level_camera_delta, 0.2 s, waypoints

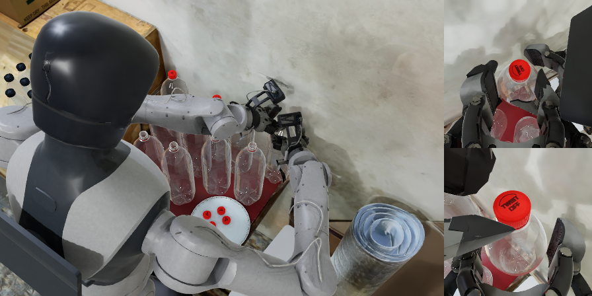R 202 1080 808, -17 35 92, 98 0 18, 84. L 182 1018 803, 78 50 38, 44 0 -90, 43. Camera 1356, 0 82 57, 100 0 0

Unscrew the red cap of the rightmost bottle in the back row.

R501494502501500500503 L470491495500515500501
